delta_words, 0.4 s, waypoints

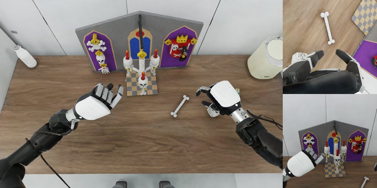R 244 725 304, -29 90 31, -56 -43 71, 26, tips -9 131 178, -6 178 172, -12 129 110, -34 125 105, -51 127 109. L -90 585 293, 46 29 84, 84 -46 -29, 24, tips 52 133 169, 48 179 163, 41 131 105, 62 128 97, 78 128 96. Camera 849, 0 91 41, 100 0 0

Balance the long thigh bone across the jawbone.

R left 36 down 53 away 34 tipnear 14 ccw 12 tipright 17 open 6t500500500i500499500m500500500 L left 76 down 15 near 16 tipnear 15 ccw 6 tipright 21 open 7i500499500
